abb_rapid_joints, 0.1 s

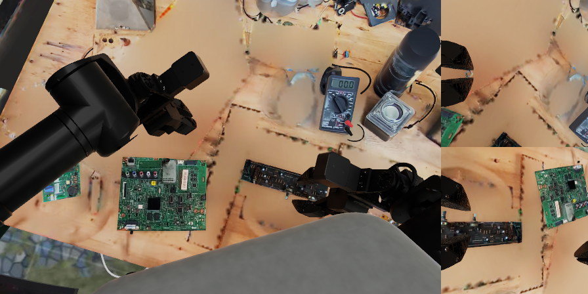R joints 11 -31 19 -109 22 30 56, 310 -149 43, 17 51 -84, 95 -32 0, 36. L joints -44 30 -66 -83 26 53 -25, 468 68 54, 17 -38 -91, -90 -44 1, 10. Camera 149 16 964, 27 -1 -96, -3 -100 0
T_ROB_R: MoveAbsJ [11.5,-31.2,18.9,-109.4,21.7,30.2,56.1], vmax, fine, tool0;
T_ROB_R: g_MoveTo 36.3;
T_ROB_L: MoveAbsJ [-44.5,29.8,-66.0,-83.1,25.8,53.5,-25.4], vmax, fine, tool0;
T_ROB_L: g_MoveTo 10.1;

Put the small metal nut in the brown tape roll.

T_ROB_R: MoveAbsJ [4.5,-27.7,23.7,-107.2,24.7,35.6,58.1], vmax, fine, tool0;
T_ROB_R: g_MoveTo 66.9;
T_ROB_L: MoveAbsJ [-46.5,34.2,-66.2,-77.9,21.6,48.1,-33.2], vmax, fine, tool0;
T_ROB_L: g_MoveTo 0.0;
